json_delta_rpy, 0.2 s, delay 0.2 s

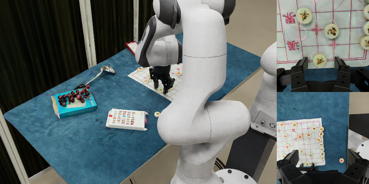R 332 -251 302, -1 1 -100, -100 3 1, 85. L 420 -54 25, 0 0 -100, -100 0 0, 48. Camera -299 793 954, 54 -53 -65, -70 -72 0

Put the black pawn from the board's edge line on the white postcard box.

{"left": {"position": {"x": 0.1, "y": -0.3, "z": 0.2}}}
